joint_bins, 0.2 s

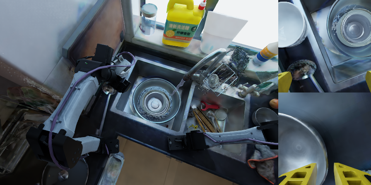R joints -89 141 128 -74 -12 -38, 42 -716 245, 21 -4 -98, -76 -64 -14, 21. L joints -17 84 74 -59 12 26, 306 102 373, 28 -30 -91, -71 -70 1, 94. Camera -6 16 969, 37 -1 -93, -6 -100 -1

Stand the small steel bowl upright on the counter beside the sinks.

129 95 79 149 127 131 58 128 128 128 128 128 128 254
